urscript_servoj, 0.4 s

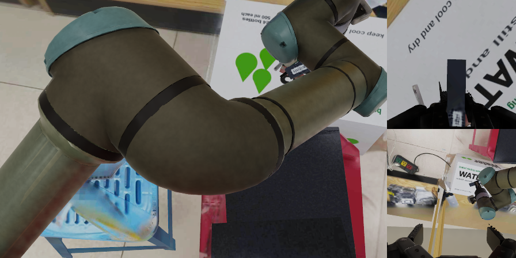R joints 45 -127 110 -96 -70 -41, 377 -363 872, 50 0 -87, -2 100 -1, 88. L joints 43 -24 65 -130 -90 194, 627 -175 263, -1 1 -100, -87 -49 0, 26. Camera 146 -8 1285, 30 9 -95, 2 -100 -9
servoj([0.7882, -2.2159, 1.9271, -1.6811, -1.2196, -0.7187]) # right
rq_move(0) # right
servoj([0.7439, -0.4271, 1.1341, -2.2741, -1.5651, 3.3833]) # left
rq_move(178) # left

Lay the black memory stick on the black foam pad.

servoj([0.7439, -0.4721, 1.1493, -2.2479, -1.5650, 3.3833]) # left
rq_move(253) # left
